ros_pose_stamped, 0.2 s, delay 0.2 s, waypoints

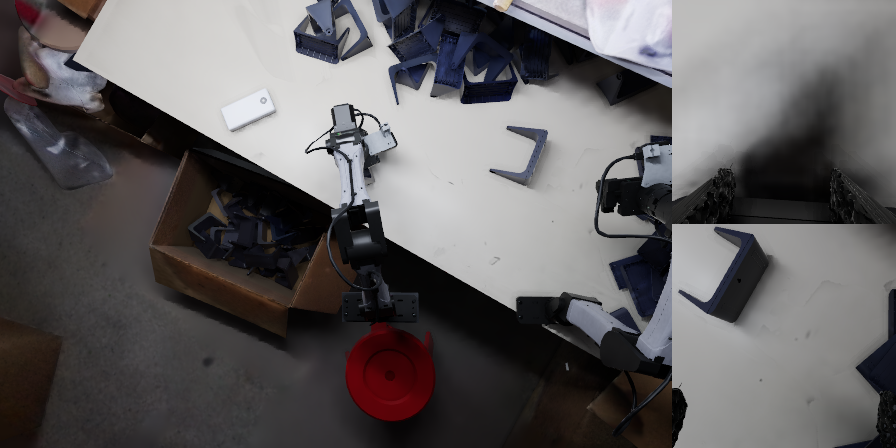R 286 -265 1032, 44 5 -90, 10 -100 0, 94. L 428 260 762, 15 -24 -96, -92 -40 -4, 48. Camera 137 215 1939, 8 11 -99, 0 -99 -11
right_pose: {position: {x: 0.2860, y: -0.2646, z: 1.0325}, orientation: {x: -0.972, y: -0.048, z: -0.228, w: 0.014}}
right_gripper: {position: 0.0940}
left_pose: {position: {x: 0.4279, y: 0.2597, z: 0.7623}, orientation: {x: 0.827, y: -0.544, z: 0.130, w: 0.062}}
left_gripper: {position: 0.0483}

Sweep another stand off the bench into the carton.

right_pose: {position: {x: 0.3243, y: -0.2426, z: 0.9832}, orientation: {x: -0.950, y: -0.230, z: -0.208, w: 0.046}}
right_gripper: {position: 0.0883}
left_pose: {position: {x: 0.4315, y: 0.3370, z: 0.7573}, orientation: {x: 0.857, y: -0.500, z: 0.107, w: 0.066}}
left_gripper: {position: 0.0481}
